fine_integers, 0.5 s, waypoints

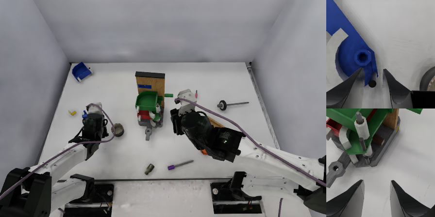R 236 -52 232, 83 39 -40, 41 -91 -2, 26. L 284 292 45, 76 18 -63, 18 -98 -7, 20. Camera -109 9 852, 53 -2 -85, -2 -100 1
23574,-5154,23224,-23870,-4959,-15531,2632,28418,29175,4546,-27048,-2067,-12841,1971

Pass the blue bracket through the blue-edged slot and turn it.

23577,-5172,23217,-23875,-4967,-15535,2642,27993,29261,4345,-27134,-2407,-13160,1976
